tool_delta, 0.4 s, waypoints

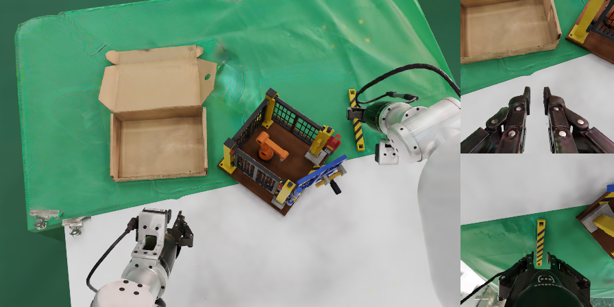R 342 954 453, -2 87 50, -100 0 -4, 39. L -124 864 152, 6 82 57, 99 0 -11, 17. Camera 988, 0 94 33, 100 0 0

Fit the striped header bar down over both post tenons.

R499499519500500500501 L500500500500500500499
